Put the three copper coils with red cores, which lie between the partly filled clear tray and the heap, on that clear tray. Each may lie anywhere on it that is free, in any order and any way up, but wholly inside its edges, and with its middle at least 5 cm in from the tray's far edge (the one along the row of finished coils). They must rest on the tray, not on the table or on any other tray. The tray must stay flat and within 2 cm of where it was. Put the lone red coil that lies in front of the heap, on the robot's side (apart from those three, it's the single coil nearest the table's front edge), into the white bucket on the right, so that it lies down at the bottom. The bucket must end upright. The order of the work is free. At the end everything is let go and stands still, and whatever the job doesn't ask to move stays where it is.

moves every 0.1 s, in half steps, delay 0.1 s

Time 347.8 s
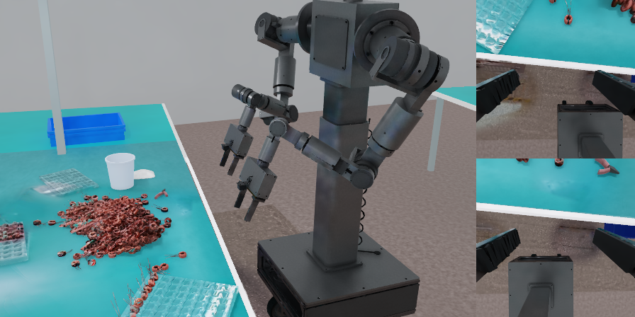C520 R489689730463592487466499594096e556650802 L506689631463592487466500594096e605657638 E500541

B521500500
B521500500
B521500500
B521500500
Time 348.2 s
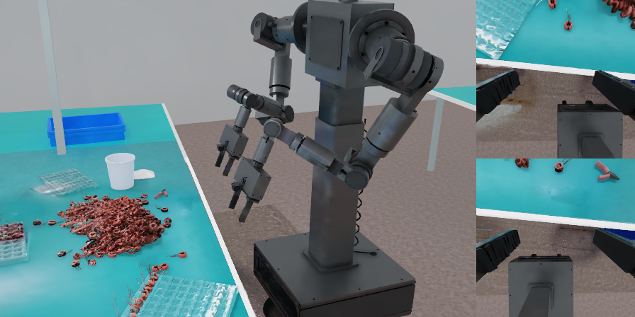C520 R484689728463592487466499594096e552650801 L501689629463592487466500594096e600657637 E500541

B521500500
B521500500
B521500500
B521500500
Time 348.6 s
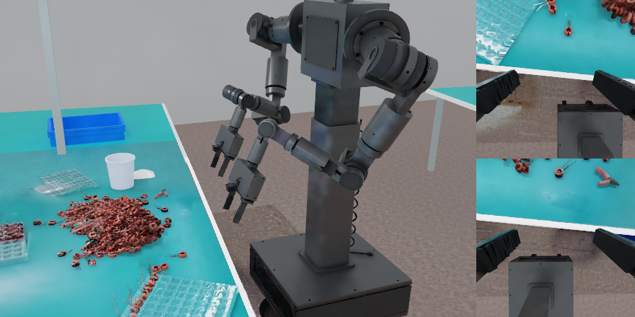C520 R480689726463592487466499594096e547650799 L497689628463592487466500594096e596657635 E500541

B522500500
B522500500
B522500500
B521500500
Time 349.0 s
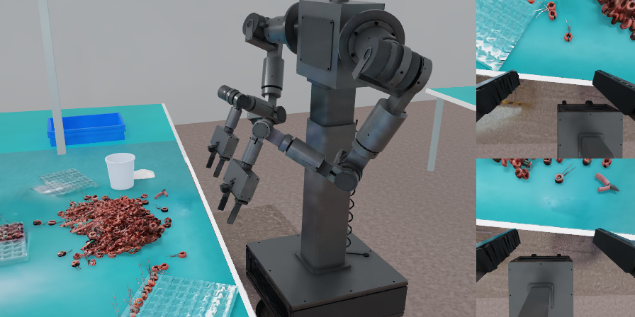C520 R475689725463592487466499594096e543650797 L492689626463592487466500594096e591657633 E500541

B521500500
B521500500
B521500500
B521500500
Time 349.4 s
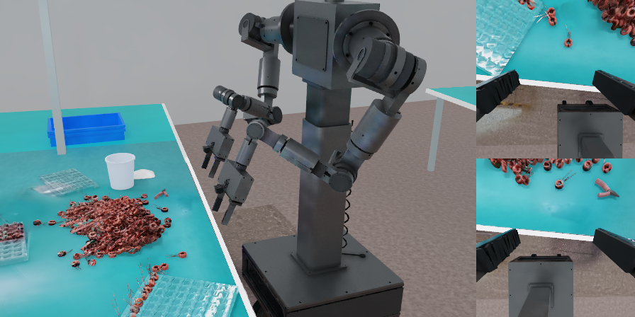C520 R470689723463592487466499594096e538650796 L488689624463592487466500594096e587657632 E500541

B521500500
B521500500
B521500500
B521500500
